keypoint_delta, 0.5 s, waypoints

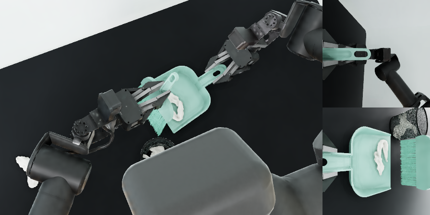R 143 1094 404, -66 63 -41, -53 0 85, 30. L 1 969 317, 83 17 53, 53 1 -84, 19. Camera 1128, 0 96 27, 100 0 0

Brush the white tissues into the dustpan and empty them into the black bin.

R500499501484500526516500474 L501500499490501516511501484
